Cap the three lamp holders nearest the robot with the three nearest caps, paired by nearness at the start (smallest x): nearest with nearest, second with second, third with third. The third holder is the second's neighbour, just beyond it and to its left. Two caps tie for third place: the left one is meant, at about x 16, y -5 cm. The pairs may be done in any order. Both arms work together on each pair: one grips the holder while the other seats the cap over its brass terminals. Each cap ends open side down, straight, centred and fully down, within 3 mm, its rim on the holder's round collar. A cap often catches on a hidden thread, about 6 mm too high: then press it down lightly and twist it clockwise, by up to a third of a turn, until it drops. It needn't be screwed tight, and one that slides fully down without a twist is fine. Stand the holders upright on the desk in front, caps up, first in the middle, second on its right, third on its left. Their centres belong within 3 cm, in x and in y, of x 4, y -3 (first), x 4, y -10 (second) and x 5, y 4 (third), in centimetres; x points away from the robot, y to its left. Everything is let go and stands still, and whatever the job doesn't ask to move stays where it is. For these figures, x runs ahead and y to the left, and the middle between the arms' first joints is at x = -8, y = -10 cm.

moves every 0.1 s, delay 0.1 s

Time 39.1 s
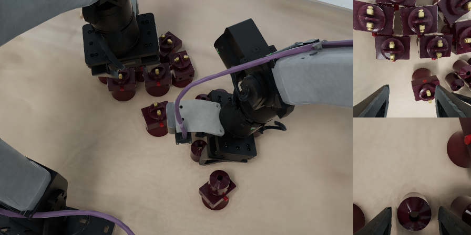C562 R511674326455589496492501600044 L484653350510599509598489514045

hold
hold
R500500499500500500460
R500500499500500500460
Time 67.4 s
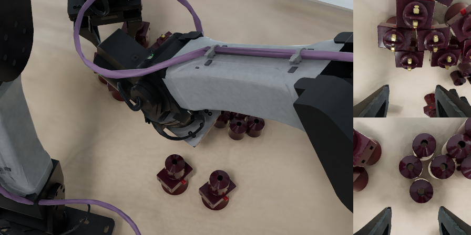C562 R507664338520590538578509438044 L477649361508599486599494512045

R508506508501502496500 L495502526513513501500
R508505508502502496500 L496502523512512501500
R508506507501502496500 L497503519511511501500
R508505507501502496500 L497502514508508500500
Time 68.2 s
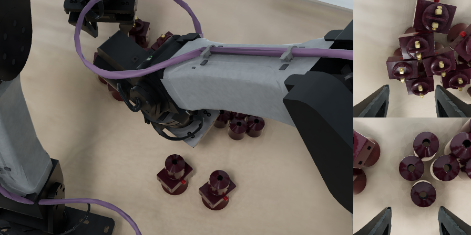C562 R507666339521590538577509437044 L474654368504600499600496491045

R509502505501501496500 L502492513512507498500
R509502505501501496500 L503490513510505498500
R509502505501501496500 L502491510507503499500
R510502505501501496500 L501492507506502499500
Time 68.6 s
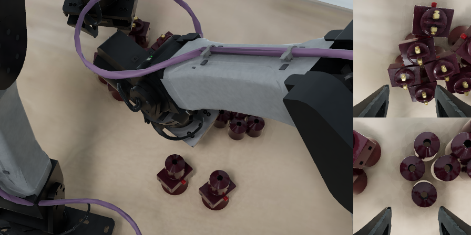C562 R507666339520590538577509437044 L474654369504600505599497485045

R510502505501501496500 L501492506505502499500
R510502504501501496500 L502492506505502499500
R510502504501501495500 L502492505505502499500
R510502504500501495500 L502492505505501498500
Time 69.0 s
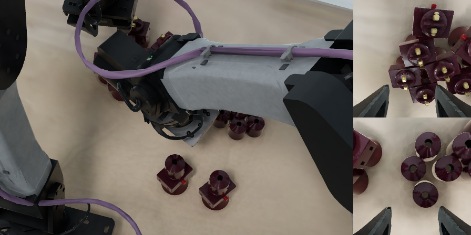C562 R507666340520590538577510437044 L474654370504600505599497484045

R510502504501501495500 L502492505505501498500
R510502504501501495500 L502492505505501498500
R510502504500501495500 L502492505505501498500
R510502504501501495500 L502492505505501498500
R510502504501501495500 L502493505504501499500
R510502504501501495500 L502495504503501499500
R510502504500501495500 L501495503503501499500
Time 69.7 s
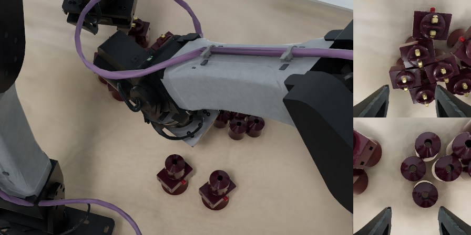C562 R507666340520590538577510437044 L474654370504600507599497484045

R510502504501501495500 L501495503503501499500
R509502504500501496500 L501495503503501499500
R509501503500501496500 L501495503503501499500
R509501503500501496500 L501495503503501499500
R508501503500501496500 L501496503
R508501503500501496500 L501497502
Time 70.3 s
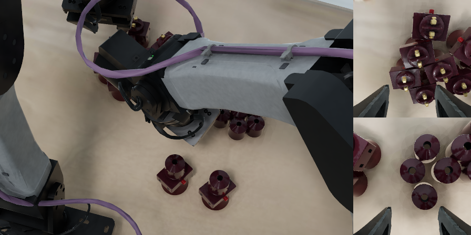C562 R507666340521590538577509437044 L474653371505599509599497483045

R508501503500501496500
R508501503500501496500
R508502502500501496500
R507501502500501496500
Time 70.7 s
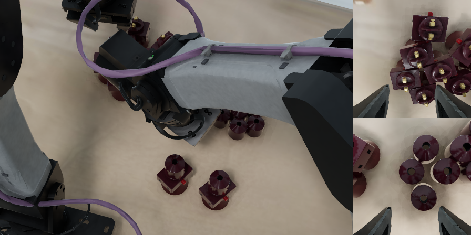C562 R508667340522590538577509436044 L474652371505599510599497483045

R504500502
R502499502
R501498502
R501498502
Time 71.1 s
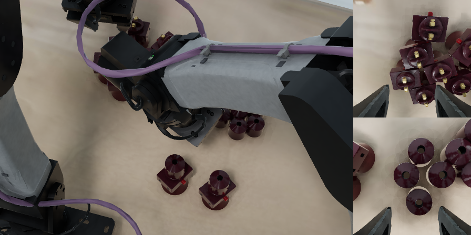C562 R509668340524590537577506436044 L474652371505599510599497483045

R500498503
R500498503
R502503503500500498500
R504508503499501497500
R504513503498501496500
R503515503498501496500
R500512504498500497500
R499509504
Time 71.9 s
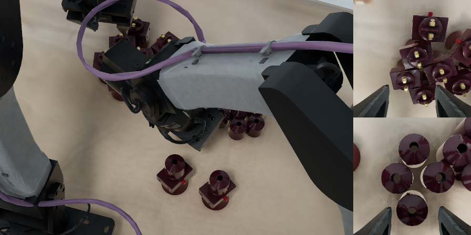C562 R511673339529590534576500435044 L474652371505599510599497483045

R498503505
R498500505
R498499504
R498499504
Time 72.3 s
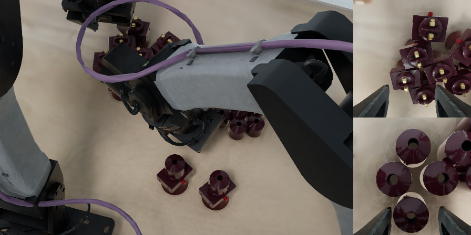C562 R511674340529590533576499435044 L474652371505599510599497483045

R498499504501500500460
R498499504501500500460
R498499504501500500473
R498498504501500500473
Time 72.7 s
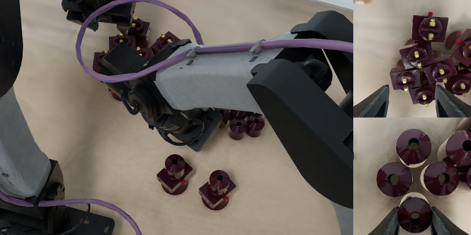C562 R511674340529590533576499435028 L474652371505599510599497483045

R498498504501500500473
R499483503504500503490 L504502486
R500469502506500506490 L508505472
R500467502507500506490 L507504473
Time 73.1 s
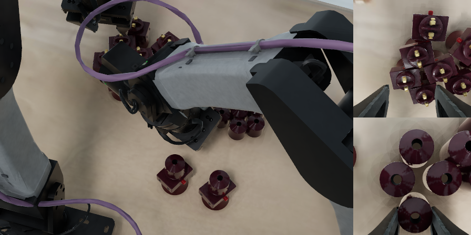C562 R511674340529590534576500435028 L474653369505599510599497483045

R502457502505494505490 L509505476
R505454501502489501490 L507508479
R508461498499488498490 L506510480
R518464496498486497490 L505511486
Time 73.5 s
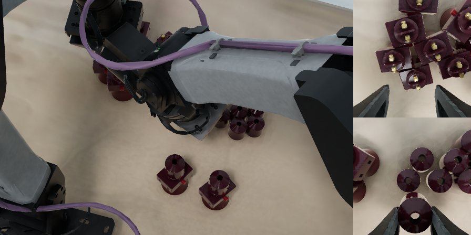C562 R511661341523589539580506440028 L477655358505599509598496482045

R524467495498484498490 L503511494
R525470495498485499490 L502512496
R525478493498485499490 L501508498
R520487492497484499490 L501504500
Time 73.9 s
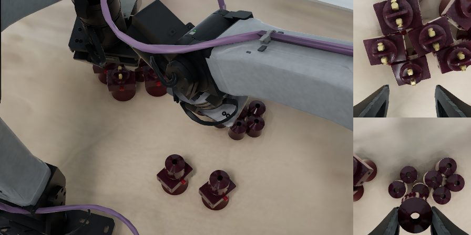C562 R519652341521588542586504449028 L478658356505599509598496483045

R517493492497485499490 L501501502
R512493495498486500490
R504492497499489502490
R502492498500490503490
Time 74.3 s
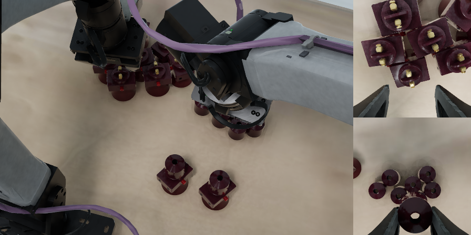C562 R526652339521589540590498457028 L478658357506599510598496483045

R501493498500490503490
R503493498500490503490
R503493498501490503490
R503492499501490503490
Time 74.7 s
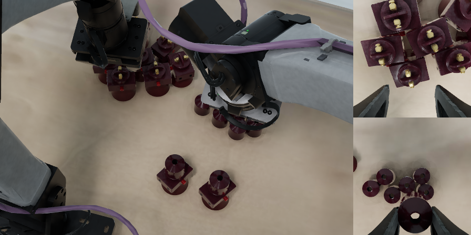C562 R528651339519590540593496464028 L478658356505599510599496483045

R501493499501491504490
R498493500501493504490
R495495500501494504490
R494495500501496504490
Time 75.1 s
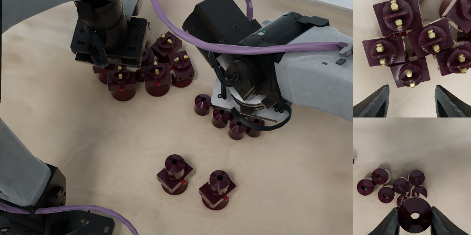C562 R531651338518590540595495470028 L478658357505599510599497484045

R494495499502497505490
R494495500502497505490
R494495500502498505490
R494495500502498505490
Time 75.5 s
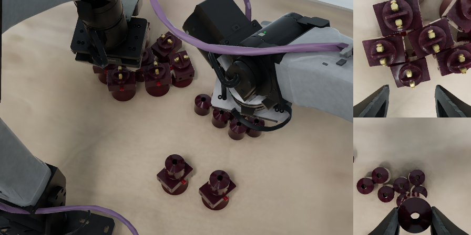C562 R531651338517590540596494471028 L478658357505599510599497484045

R494494500502498505490
R494495500502498505490
R494495500502498505490
R494495500502498505490
R495495500502498505490
R495495499502498505490
R495495500501498504490
R496496500501499503490
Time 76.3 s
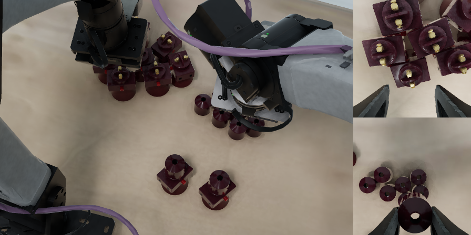C562 R530650338516590541596496472028 L478658357505599510599497484045

R496496500501499503490
R496496501501499503490
R496496501501499503490
R496496501501499503490
R496496501501499503490
R496496501501499503490
R497496501501499503490
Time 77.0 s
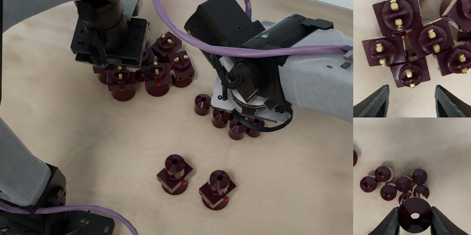C562 R530650338515590541596497472028 L478658357505599510599497484045

R497496501
R498498501
hold
hold
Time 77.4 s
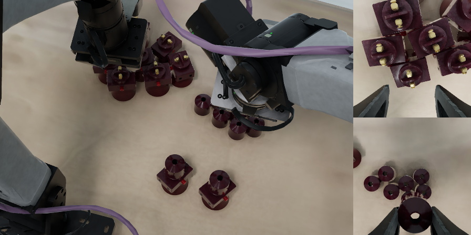C562 R529650338513590542596499473028 L478658356505599510599497484045

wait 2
L499505501498499501500
L499510501495498501500
L498514502494498502500
L499512503495498502500
L501506505497498501500
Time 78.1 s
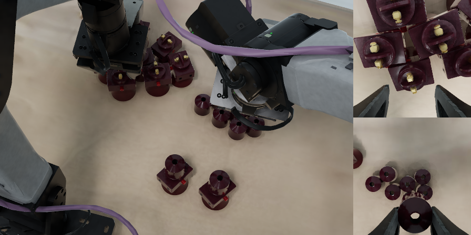C562 R529650338513590542596499473028 L477663355502600503599498484045

L502502507
L502502507499498500500
L501500506
L501498506500498500489
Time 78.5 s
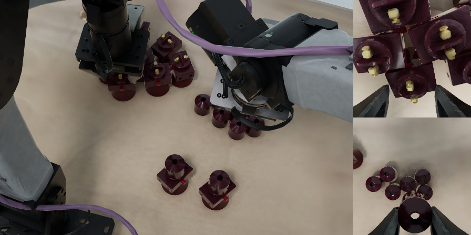C562 R529649338512590542596499473028 L477666355500600499599499484045

L501496506501498499489
L501496505501498499494
L501496505
L501496505
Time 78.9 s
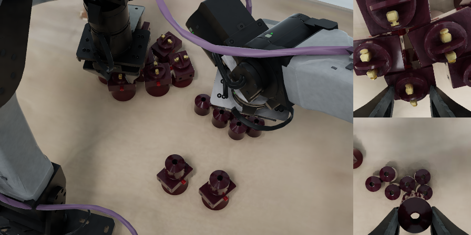C562 R529650338513590542596499473028 L477666355501600499599499484035

L501496505
L501499505500499500500
L501502504498499500500
L501504503
L500503502
L500503502
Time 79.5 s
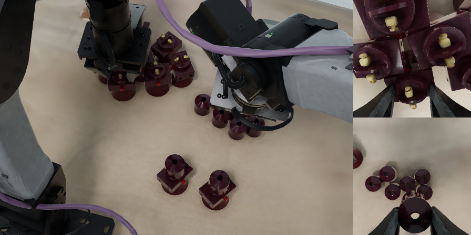C562 R529650338513590542596499473028 L478666356500600498599500484035

L500503502499499500466
L500503502499499500466
L499503500499499500473
L499503500499499500473
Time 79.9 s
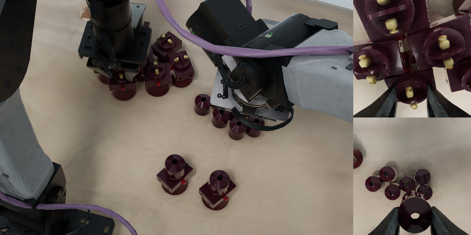C562 R529650338513590542596499473028 L478666356500600498599500484028

L499503500499499500473
L499503500
L499503500
L499503500
L499503500
L500503500
L499503500
L499503500
L499503500
R500500500500493499490 L499492491504500498490
R500500500500486499490 L499480482509502496490
R500499500500486500490 L499478481510502496490
R498498502501483500490 L501476480507493497490
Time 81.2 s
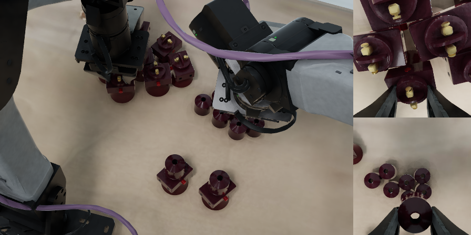C562 R530650338510590542598498479028 L477664354502600502599499484028

R496499503501479500490 L503482480503484499490
R496500503500475500490 L502490469498477500490
R496499504500473500490 L500492462497474501490
R494498504501472500490 L499493461497471502490
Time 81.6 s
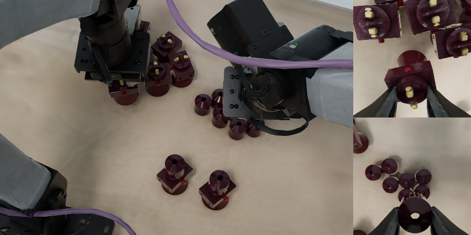C562 R530650337503590543600498498028 L479659348504600507600496496028

R492499503501471500490 L499494461497470502490
R492499502501471500490 L499497461497469502490
R493499503501471500490 L498498460497468502490
R493499503501471501490 L498500462498468502490
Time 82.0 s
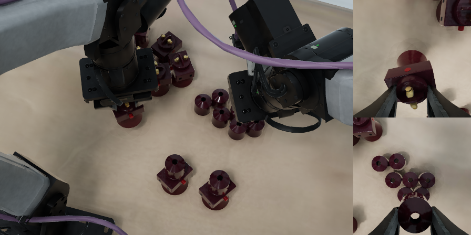C562 R530650337492591542597498523028 L482658337502600505598497520028

R492498502501471501490 L497501463498467502490
R492498501502470501490 L497504466498467502490
R491498500502470502490 L496506468498467502490
R492498501502470502490 L495508473498467502490
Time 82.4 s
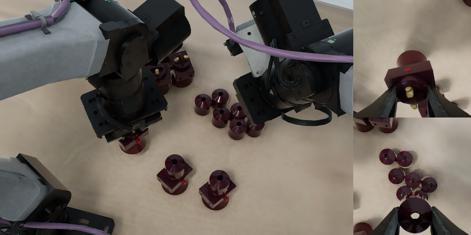C562 R530650338483591538588497547028 L484659326501600503589498546028

R492498500501471502490 L495509478498468501490
R491498500501477502490 L495507485499475501490
R491499500500479502490 L496507489499477500490
R491499501500480502490 L498507492499479499490
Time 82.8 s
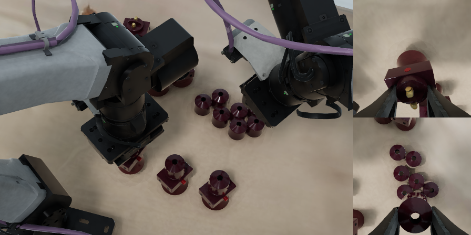C562 R530650337473590534573496568028 L484662320499600501572500569028

R493499502499481502490 L498508492499480499490
R493498502500479502490 L498508493499480499490
R493498502500478502490 L499509493499478499490
R493498501499480502490 L498507494499481499490
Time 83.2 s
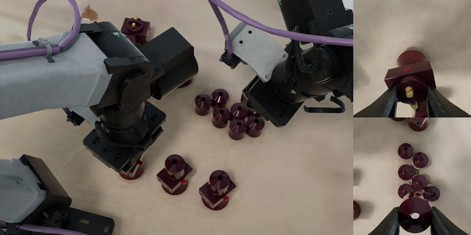C562 R530650337468590530562496578028 L484664319499600501560500580028

R492499500499478502490 L498507495499487499490
R492499500499476502490 L498506495499492500490
R493499499498481502490 L497505495499496500490
R493499499498487502490 L497503495
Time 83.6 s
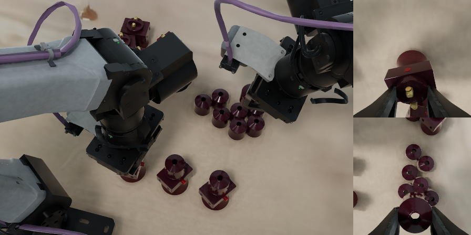C562 R530650338464590524546495589028 L484666318500600501549499587028

R493499499498492503490 L496502495
R494499499498496503490 L496501495
R494499501498497503490 L496501495
R495499501497498503490 L496501495
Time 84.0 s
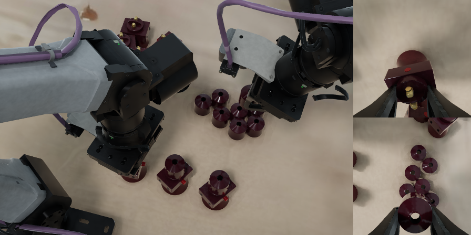C562 R529650337462590522539494592028 L484666319501600501548498588028

R495499501497499503490 L496501495
R495499501497499503490 L496501495
R495499502497499503490 L495501495
R495499502498499503490 L495501495
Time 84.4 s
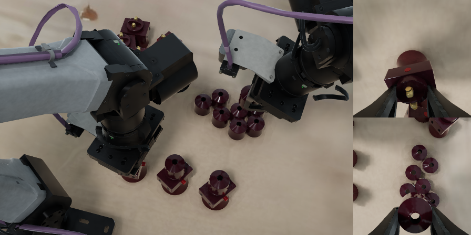C562 R529650337462590521538494592028 L484666318501600501548499588028

R495499502498499503490 L496501495
R495499502498499503490 L496501495
R495499502498499503490 L496501495
R495499502498499503490 L496501495
R496499502498499503490 L496501495
R497499501 L496501496
L496501496
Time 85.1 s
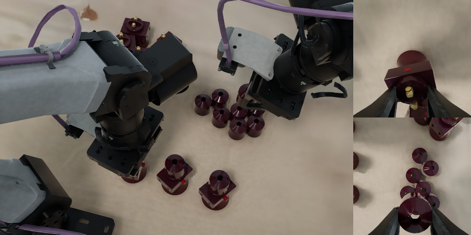C562 R528649338460590520538496593028 L484666318501600501547498588028

L496501497
L496501497
L496501497
L496501497
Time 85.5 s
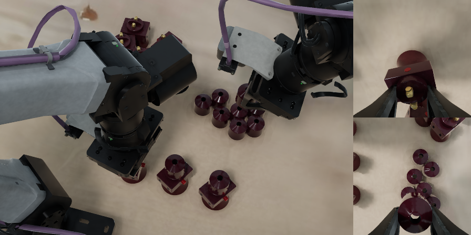C562 R528649337460589519537497593028 L484666318501600501547498588028

L496501497
L496501497
L496501497
L496501497
R500500500500493500490 L497498498498500502540
R500500500500485500490 L499494498498500502540
R500501500501479500490 L499494499499500502539
R500501497501475500490 L504494504501500500509
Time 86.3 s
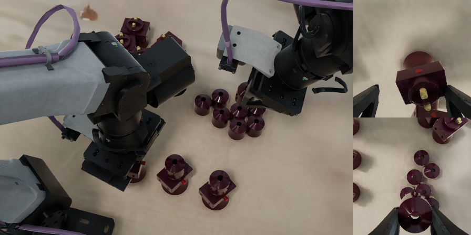C562 R528649338458589516531497595028 L483666316499600498547502588068

R499501494500473500490 L506496508498498492500
R499500493500472500490 L507497510495496484500
R489500489500472500490 L508499511493494478500
R479501482500472500490 L510500509493495474500
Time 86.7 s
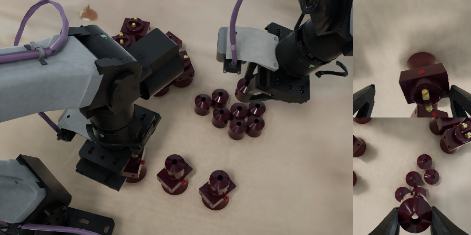C562 R528649340455589507504495600028 L482666317508599492541504591074

R467501477499473500490 L513501507494498474500
R458501474499474500490 L517498510496499473500
R463501478498480500490 L518496512500500476500
R465501479498482500490 L516496514500500476500
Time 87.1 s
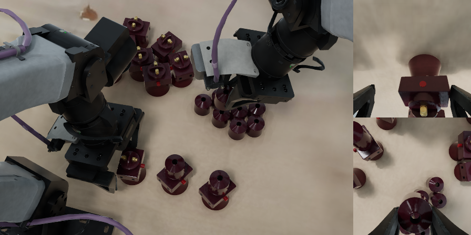C562 R518649336455589497481493598028 L481668315526595483535508594074

R465501480498482500490 L515496515500499476500
R468501481498484500490 L513497515501499479500
R465502479498483500490 L513496515502499478500
R466502479498483499490 L511496515503499478500
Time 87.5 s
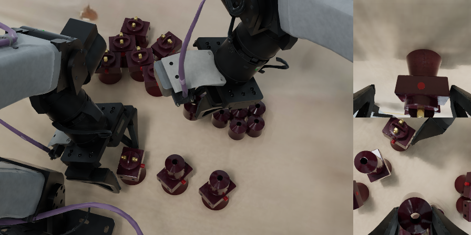C562 R507648332455589490463492593028 L482668316544587478531509595074

R468502480498484499490 L510497516503498479500
R472503481498484499490 L509497515504498480500
R478505483497486499490 L509497516505498481500
R482505484497487499490 L507497516506498483500
